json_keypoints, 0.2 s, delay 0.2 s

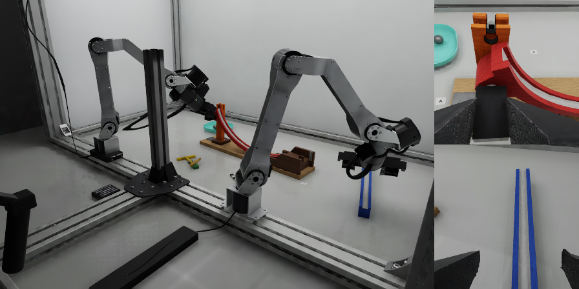R 346 -490 92, 73 21 -65, 27 -96 -1, 69. L 359 116 142, 75 -7 -66, -9 -100 0, 26. Camera -594 -693 500, 72 59 -36, 63 -78 0
{"right": {"points": [258.2, -515.6, 169.3, 334.0, -447.3, 91.9, 358.1, -533.4, 91.2]}, "left": {"points": [268.6, 124.9, 221.2, 356.5, 93.5, 142.3, 360.7, 139.3, 142.2]}}

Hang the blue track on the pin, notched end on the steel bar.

{"right": {"points": [274.6, -514.7, 156.6, 353.3, -455.8, 79.2, 372.0, -523.3, 78.6]}, "left": {"points": [268.7, 124.8, 221.2, 357.8, 106.4, 142.3, 359.6, 126.3, 142.2]}}
